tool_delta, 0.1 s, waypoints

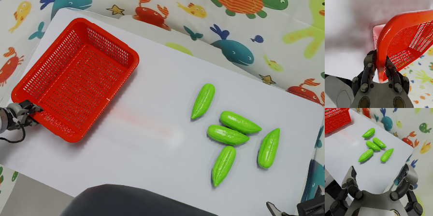R 315 796 -4, -25 50 83, 96 0 29, 121. L -381 933 240, 33 87 37, 50 -49 71, 11. Camera 1013, 0 97 26, 100 0 0

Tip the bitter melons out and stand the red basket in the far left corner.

R500500500500500500500 L500501500500500500489
